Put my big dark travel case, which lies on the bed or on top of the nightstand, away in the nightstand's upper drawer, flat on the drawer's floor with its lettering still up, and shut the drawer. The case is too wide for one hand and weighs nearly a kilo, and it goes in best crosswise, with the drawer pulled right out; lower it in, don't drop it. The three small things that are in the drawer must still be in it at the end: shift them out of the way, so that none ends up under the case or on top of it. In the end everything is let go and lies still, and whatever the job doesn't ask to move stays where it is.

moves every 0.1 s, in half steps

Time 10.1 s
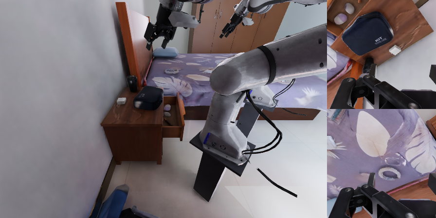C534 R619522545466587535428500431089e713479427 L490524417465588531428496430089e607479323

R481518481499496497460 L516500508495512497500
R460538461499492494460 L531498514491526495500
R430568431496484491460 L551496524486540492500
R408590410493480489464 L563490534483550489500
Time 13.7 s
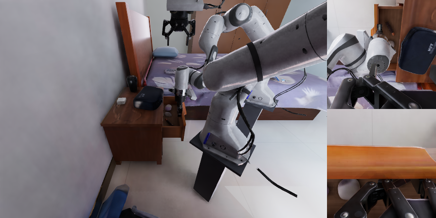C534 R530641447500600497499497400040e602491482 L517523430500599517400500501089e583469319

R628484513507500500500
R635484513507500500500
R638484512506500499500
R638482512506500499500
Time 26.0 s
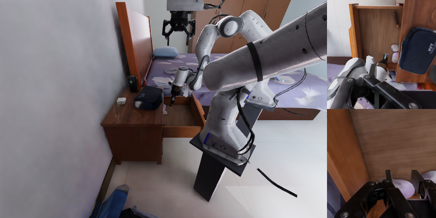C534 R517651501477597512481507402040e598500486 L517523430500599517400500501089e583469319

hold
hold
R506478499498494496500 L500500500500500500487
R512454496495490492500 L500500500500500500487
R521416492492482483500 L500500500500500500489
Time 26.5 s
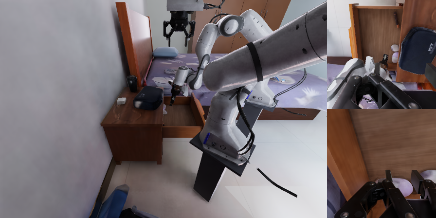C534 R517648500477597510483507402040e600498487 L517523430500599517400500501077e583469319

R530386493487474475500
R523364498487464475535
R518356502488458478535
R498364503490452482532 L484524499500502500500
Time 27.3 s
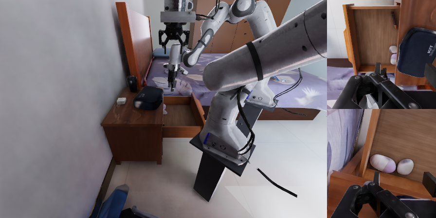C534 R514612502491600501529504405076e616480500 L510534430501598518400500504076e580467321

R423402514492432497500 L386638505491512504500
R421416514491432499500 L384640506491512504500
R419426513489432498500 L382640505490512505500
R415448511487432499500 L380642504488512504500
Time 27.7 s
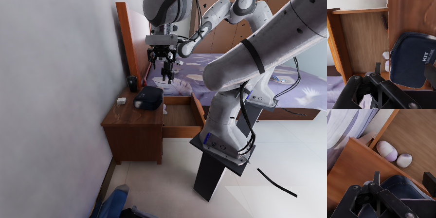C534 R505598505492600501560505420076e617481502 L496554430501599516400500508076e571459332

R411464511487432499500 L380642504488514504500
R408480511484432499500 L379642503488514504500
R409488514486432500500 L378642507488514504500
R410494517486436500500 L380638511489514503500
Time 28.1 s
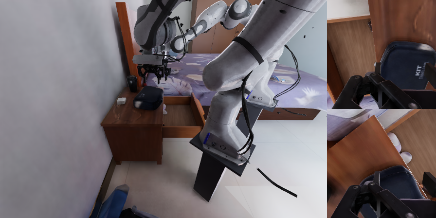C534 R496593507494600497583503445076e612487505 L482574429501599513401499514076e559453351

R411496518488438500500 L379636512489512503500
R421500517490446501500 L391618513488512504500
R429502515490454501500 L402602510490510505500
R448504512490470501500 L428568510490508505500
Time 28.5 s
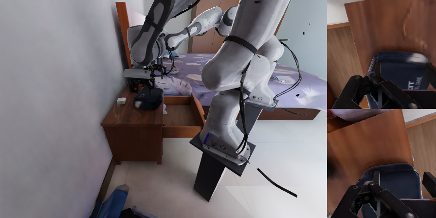C534 R487592508496600495595502468076e607496505 L470590430501599510402500518076e547453372

R465506511490484501500 L450538509492506505500
R477506511490492501500 L467516508495504504500
R485504509490494501500 L476504509
R488502509493496500500 L482500506
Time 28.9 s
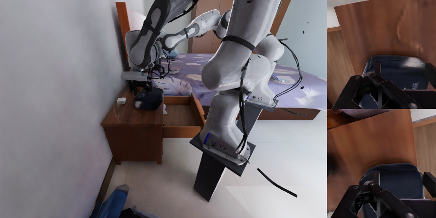C534 R485593508496600494596502472076e604500504 L466593430500600507402499519076e544455379

R489502507493496500500 L485500505
R490502505493496500500 L486502503
R491504506493496500500 L486502503
R490504508491496499500 L488502504
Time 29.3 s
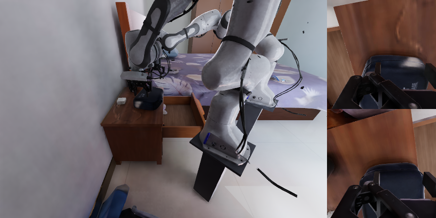C534 R484592508496600494596502472076e604500504 L466593430500600507402499519076e544455379

R492504509491498499500 L488502504
R490504508492498502500 L488502504
R491504506492498502500 L488502504
R491504506492498502500 L488502504
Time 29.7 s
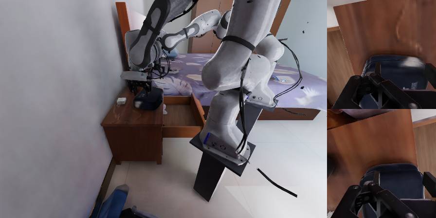C534 R484592509497600494596502472076e604500504 L466593431500600507402499519076e544455379

R491504506492498502500 L489504503
R491504506492498502500 L492504502
R491504506492498502500 L494504501
R491504506492498502500 L496504502
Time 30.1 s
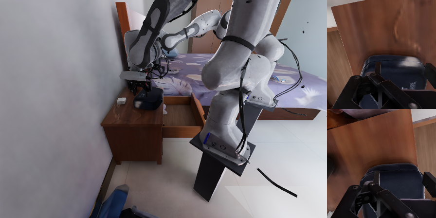C534 R484592509496600494596502472076e604500504 L465593431500600507402499520076e544455380

R492504505492498502500 L497502501
R495504504493498500500
R497502501494498499500
hold
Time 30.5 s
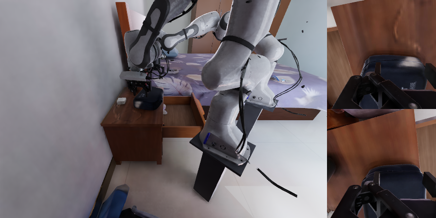C534 R483593510496600492596502473076e604502505 L465593431500600507402499520076e544455380

R500498496
R500498496
R502498497
R502498497
R503528495 L498530499
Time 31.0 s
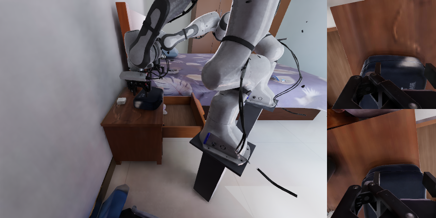C534 R483593510496600492596502473076e603503505 L464594431500600508402498520076e544455381

R503556492 L499558497
R501582491 L499584497
R498596492 L503600499
R494600494 L504606500
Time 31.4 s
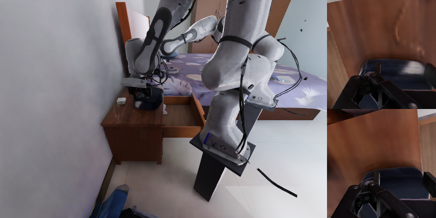C534 R484604508498599489596499473076e602507506 L465604431500600509402498520076e540459389

R495598497 L502606501
R494590499 L498598503
R491584499505500503500 L495592504
R487558487504500505500 L497566520501502498500
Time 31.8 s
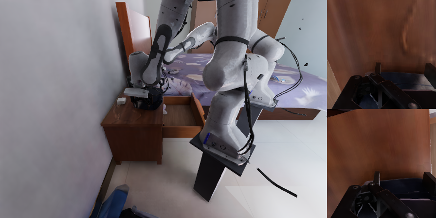C534 R485618506498599489596499473076e600514506 L466618431499600507402498520076e535465400

R482536475 L501542533
R480514464502500504500 L504514547506502499500
R480502457500502504500 L507496554508502498500
R477498441495502504500 L512486557508500498500
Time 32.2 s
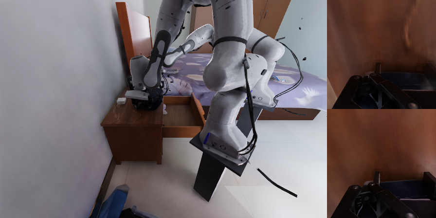C534 R484621504497599489597500475076e599516505 L466622434500600507402498522076e532468404

R474498420490502505500 L517482572511500497500
R470498404487502506500 L522478586512502496500
R467498386484502507500 L525474600514502497500
R467498386484502507500 L525474600514502497500
R467498386484502507500 L525474600514502497500
R467498386484502507500 L525474600514502497500
R467498386484502507500 L525474600514502497500
R467498386484502507500 L525474600514502497500
R467498386484502507500 L525474600514502497500
R467498386484502507500 L525474600514502497500
R467498386484502507500 L525474600514502497500
R464472386484502507500 L521450603514502497500
R460448386483502508500 L520426604515502498500
R462432387481502507500 L521408603514502497500
R465418385482500506500 L525392600512500496500
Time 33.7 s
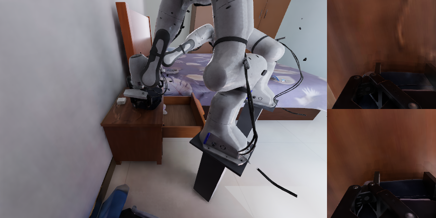C534 R482620504496599489597501475075e599516505 L464621435498600507403497523076e532468403

R472412382480500502500 L534384596513500494500
R478408380480500502500 L542382592511500493500
R481426378478500501500 L546400589511500493500
R482444376477500502500 L550420587513498494500
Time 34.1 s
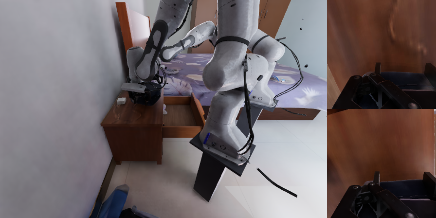C534 R481612505496599490597501474075e599513504 L462612436498600507403497523076e536464398

R483460375479498503500 L551436585513498494500
R485468373477498502500 L551446585510498495500
R483470375477498502500 L551448585510498495500
R483470375477498502500 L549448584510498495500
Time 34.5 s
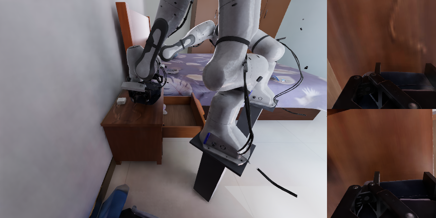C534 R481610505496599490597501474075e599512504 L462610436499600507403497523076e537463397

R482470374479500503500 L548448586512498496500
R482470374479500503500 L548448586512498496500
R482470374479500503500 L548448586512498496500
R506470379479496503500 L577446588512494496500
R534470385479492503500 L607444590513492498500
R565470392480488506500 L641440594513488501500
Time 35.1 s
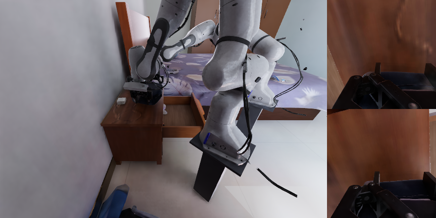C534 R484611506497599490597500476075e601510505 L466611436499600505402498521076e538462396

R586466395481486507500 L664436596517486503500
R602462396481486507500 L676432599518486504500
R612460395482486506500 L678430596520486505500
R616460393484486507500 L675428597522486506500
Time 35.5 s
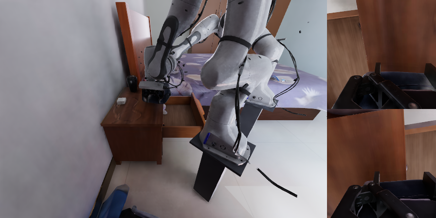C534 R497612509497599488599501484075e609499512 L486610439497600505401497513076e545458391

R617462394485486505500 L673428597524486508500
R619466395485486505500 L671428601525486509500
R619468395485486505500 L666428605527486510500
R616474396487486506500 L659432608528486508500
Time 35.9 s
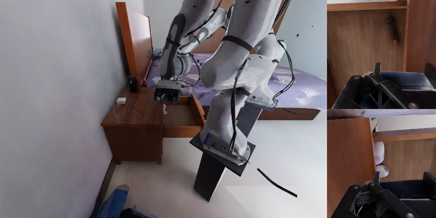C534 R512611512497599488600502491075e619489516 L505610440496600505400496506076e550455383

R615482394487486506500 L654436609530486509500
R599500389487488506500 L630456609530488509500
R583518384488490504500 L608472607530490509500
R555538377486494503500 L571496605530494509500
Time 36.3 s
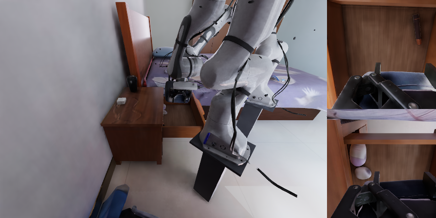C534 R528613513497599488600502498075e627481517 L526612442495600506400495500076e554454381

R535554376486496503500 L543514606531496507500
R517566377488498504500 L520532609529498506500
R506576377488498504500 L509544611529500506500
R501582373489500503500 L503552613527500505500
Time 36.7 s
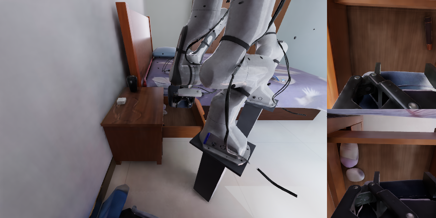C534 R533624510496599487600504499075e626484518 L532622439494600507400495498076e552458395

R500586375487500502500 L501556616527500505500
R501582376488500500500 L501556620527500502500
R502580379489500498500 L503556624529500502500
R504578380490500496500 L508554627529500499500
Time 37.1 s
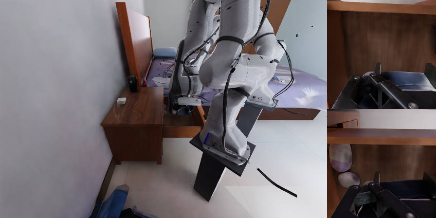C534 R534636507496599486600503499075e620491519 L533635436494600506400494499076e550469414

R508578380490498496500 L513554628531498496500
R511578380490498496500 L517552628532498494500
R512576378489498495500 L519552629532498494500
R509570379489498495500 L518546631534498495500
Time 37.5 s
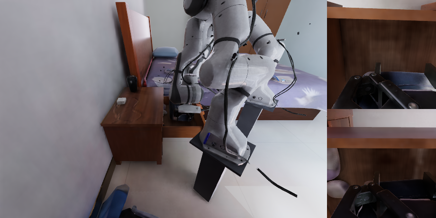C534 R537648505499599486600501498075e615498519 L535647433496600505400496500076e547482427

R507562382489498498500 L516542634534496495500
R502554386490498501500 L514534640534496495500e475562536
R501550388490498501500 L513528642534496495500e474554526
R500548390490498501500 L510526643533496497500
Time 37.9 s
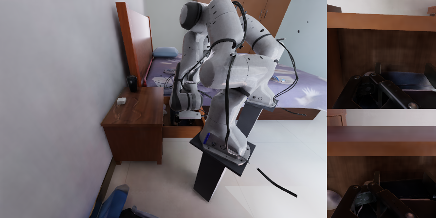C534 R539657503501599486600499498075e611504518 L537657432497600505400497499076e545494434

R500550390489498503500 L506524642533498499500
R500536397489498503500 L503510636532498498500e458524500
R502524402490498501500 L504498630532500498500e458510493
R502512402490500501500 L503484631532500498500
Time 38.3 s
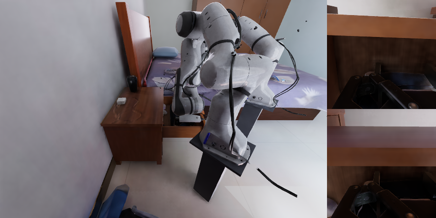C534 R538662503500599486600500499076e609507518 L537662431497600505400497498076e542500436

R503512403490500501500 L504482630530500497500
R503512403490500501500 L504482630529500499500
R503512403490500501500 L504482630529500499500e498492496
R503512403490500501500 L504480630529500499500
